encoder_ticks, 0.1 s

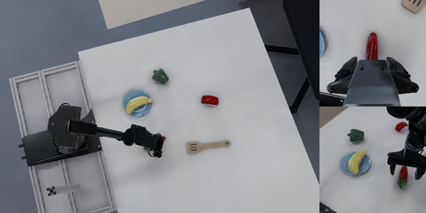R joints -22 4 38 9 50 -47, 239 -95 52, -1 -1 -100, 28 -96 1, 55. Camera 236 -195 1452, 4 15 -99, 96 -28 0
1794,2099,2476,2148,2616,1516,55

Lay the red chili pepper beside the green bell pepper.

1794,2110,2484,2152,2597,1514,56
